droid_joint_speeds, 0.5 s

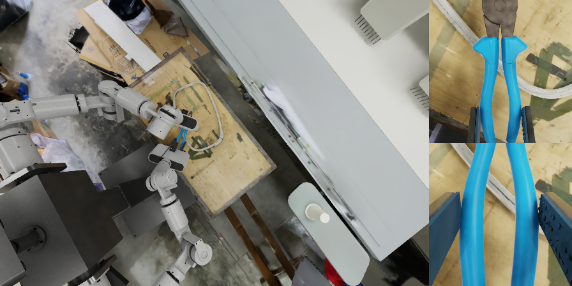R joints -26 105 10 -71 36 71 44, 429 90 73, 44 38 -81, 65 -76 0, 47. L joints -151 -101 151 -63 -48 104 -101, 494 142 128, 0 0 -100, 63 -78 0, 94. Camera 539 -63 1153, 4 6 -100, 86 -51 0

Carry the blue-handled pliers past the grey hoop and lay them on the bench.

[0.00, 0.00, 0.00, 0.00, 0.00, 0.00, 0.00, 0.96, 0.02, -0.01, 0.01, -0.01, 0.01, 0.00, -0.02, 0.36]
